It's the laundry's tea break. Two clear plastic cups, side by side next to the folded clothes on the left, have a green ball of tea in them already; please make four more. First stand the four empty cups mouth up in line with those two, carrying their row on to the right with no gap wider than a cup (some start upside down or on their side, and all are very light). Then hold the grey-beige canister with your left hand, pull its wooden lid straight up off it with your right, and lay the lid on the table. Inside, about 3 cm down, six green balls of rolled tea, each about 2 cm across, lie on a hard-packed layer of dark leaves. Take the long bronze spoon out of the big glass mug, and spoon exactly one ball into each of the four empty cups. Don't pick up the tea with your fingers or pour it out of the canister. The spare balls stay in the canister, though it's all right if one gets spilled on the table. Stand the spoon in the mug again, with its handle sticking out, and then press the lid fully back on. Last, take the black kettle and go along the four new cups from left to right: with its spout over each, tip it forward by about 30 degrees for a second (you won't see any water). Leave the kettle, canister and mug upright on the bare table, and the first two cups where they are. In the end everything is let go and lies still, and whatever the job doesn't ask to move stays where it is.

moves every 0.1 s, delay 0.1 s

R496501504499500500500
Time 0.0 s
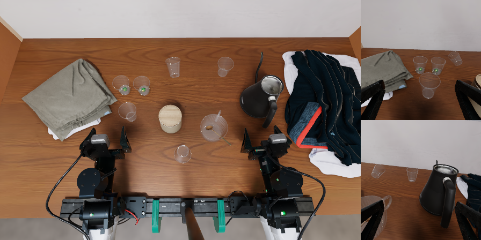C571 R567653296493511599600495507096 L444651295494510599600499506095

R491501509498500501500
R480501521495500501500
R474501531493503501500
R467507541489505500500
R465501548490507500500
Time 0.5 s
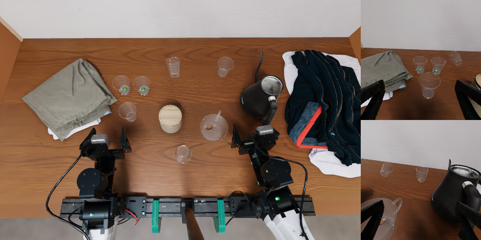C571 R557656303486517598599495515096 L444651295494510599600499506095

R463498553491508501500
R460497554492507502500
R458496554493506502500
R455495555493505503500
R453498554492504502500
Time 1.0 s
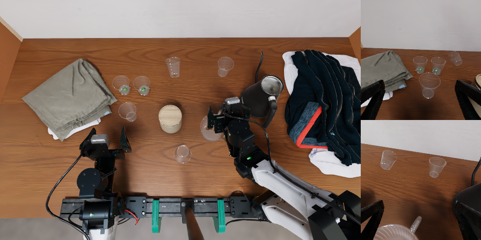C571 R538662323489538592599494514096 L444651295494510599600499506095

R451499554492503503500
R448498554492501504500
R445499553492500504500
R443500553492500504500
R442502553492500504500
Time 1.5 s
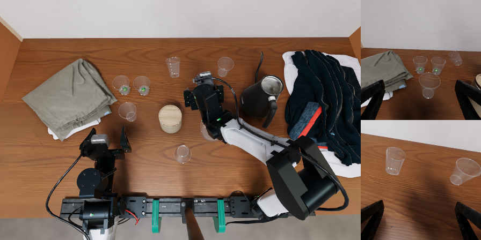C571 R519668343491555583599495514096 L444651295494510599600499506095

R444501553492500505500
R445500553492500505500
R453505549495500505500
R460512544497500505500
R475516530499500503500
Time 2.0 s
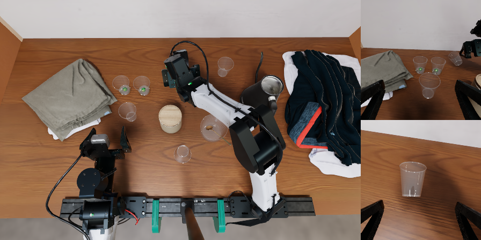C571 R499672364491566575599498514096 L444651295494510599600499506095

R486516521
R493507512
R494498510
R494493508503500502500
R494493508503500502500
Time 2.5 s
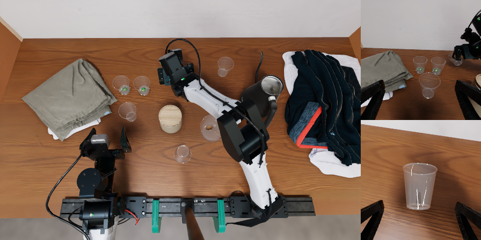C571 R496679368491568573599498514096 L444651295494510599600499506095

R494494508503500502500
R495494508503500502500
R494494508503500502500
R495495507502500502500
R495495507
R494495507502500502500
R494494507502500502500
R495494507503500502500
R495495507503500502500
R495495507
R496496506
R496497506
R496496506
R496496506
R496496506
R496496506
R496496506
R496497505
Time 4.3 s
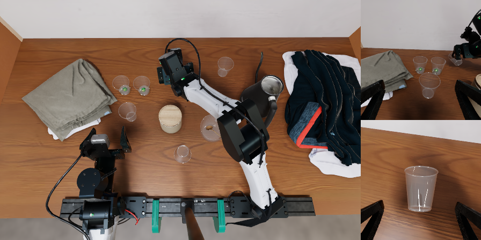C571 R495678369490567574599499515096 L444651295494510599600499506095

R497498504
R498499503
R498499502
R498500502
R499500502
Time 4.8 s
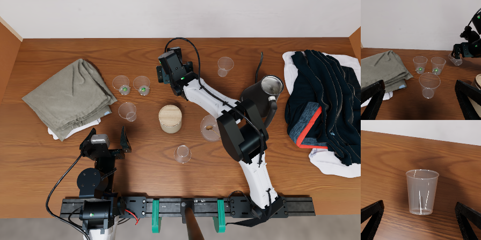C571 R494677370489566574599500515096 L444651295494510599600499506095

R499499502
R499503505
R499507508500501500500
R499516514
R501523519
R503525519500502499500
R506522518
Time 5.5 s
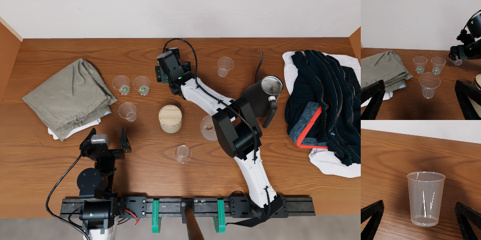C571 R492683373489566574599500515096 L444651295494510599600499506095

R505515515
R505510513
R504505510
R505502507
R506500506500501500495
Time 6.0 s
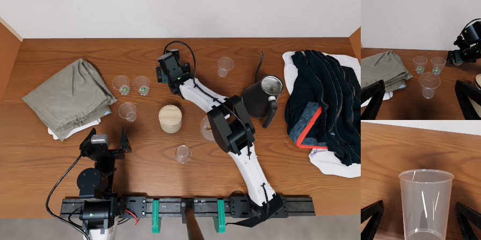C571 R492689377490566574599500513096 L444651295494510599600499506095

R506499506500501500495
R506499505500501500494
R506501504500501500494
R506502503500501499494
R506503503500501499494
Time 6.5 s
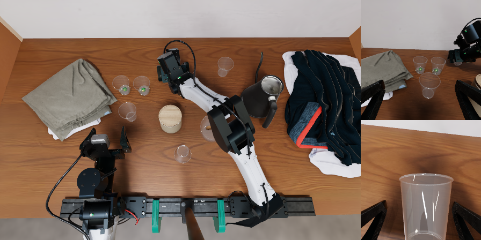C571 R492688377490566575599501513087 L444651295494510599600499506095

R506503503500501499494
R506503503500501499494
R506502503500501499494
R506503503500501499494
R506502503500501499494
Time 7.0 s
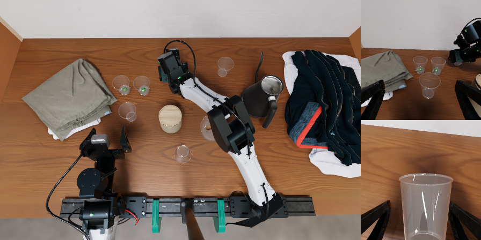C571 R492688378490566575599501513076 L444651295494510599600499506095

R505503503500501499494
R505503503500501499494
R505502503500501499494
R505501503500501499494
R505501503500501499494
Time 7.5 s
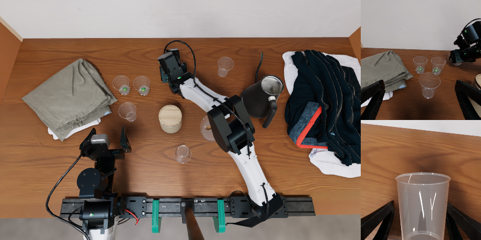C571 R492689377490566574599500513065 L444651295494510599600499506095

R505501503500501499494
R505501503500501499494
R505501503500501499494
R505501503500501499494
R504501502500501499495
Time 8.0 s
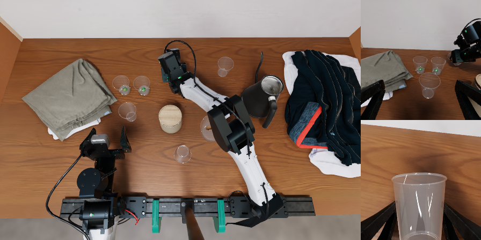C571 R493689378490566575599501513058 L444651295494510599600499506095

R502501500500500499495
R501501500500500499507
hold
hold
hold
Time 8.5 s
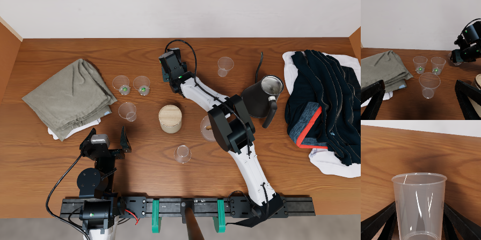C571 R493689378490566575599501513058 L444651295494510599600499506095

R500478500502500501500
R500455501504500502500
R508448491503492501500
R514442482503484501500
R523450470503470502500
R527467462502458502500
R528487452500449499500
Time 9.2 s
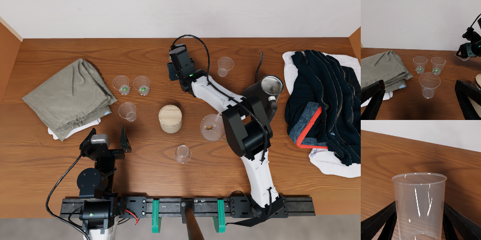C571 R500678374479565573596501527058 L444651295494510599600499506095

R523498447499444499500
R516496442500440501500
R513489440502438503500
R512488442503438505500
R512489447505438508500
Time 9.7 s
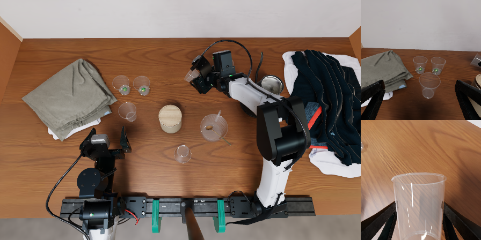C571 R519683357445573541564505577058 L444651295494510599600499506095

R509486457509442511500
R508488467513447513500
R501505476513462511500
R495517485513476510500
R491517490509487508500
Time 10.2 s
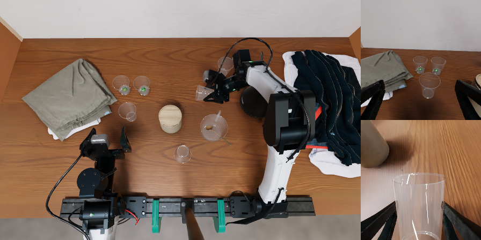C571 R527685342428570501511510599058 L444651295494510599600499506095

R492515490504493507500
R494510488499496505500
R494506487497497505500
R495505487496498504500
R496505488496498503500
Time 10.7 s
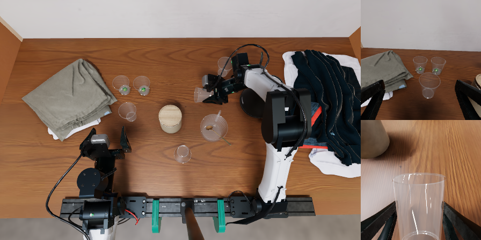C571 R526689342426567501502502600058 L444651295494510599600499506095

R496505488496499503529
R496505488496499503529
R496504488496499503515
R496504488496499503500
R496504488496499503500
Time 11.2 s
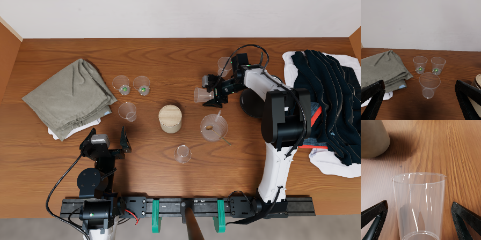C571 R526689342425567500502501600086 L444651295494510599600499506095

R496504488496499503500
R498486493499499503500
R500466500503499503500
R508451503507500500500
R515436507511501497500
R508433508520502486510
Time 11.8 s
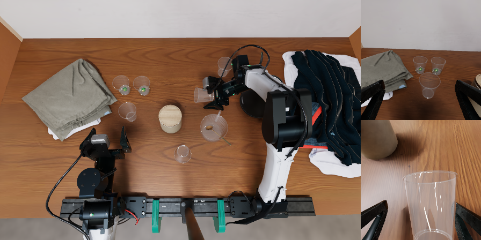C571 R527687338426567497502507600086 L444651295494510599600499506095

R498441506527503476510
R492449502522504466505
R487458498512506459500
R494477503498507455500
R502486511491508454500
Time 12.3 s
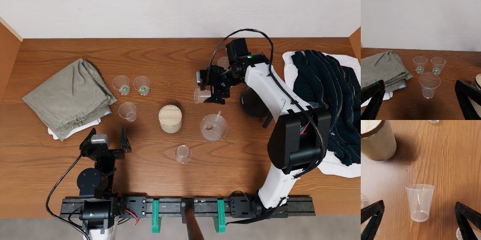C571 R525668338452587511498487599095 L444651295494510599600499506095

R505503517490508458500
R506517515491508462500
R506518513498506474500
R504515513505504486500
R504503508506503494500
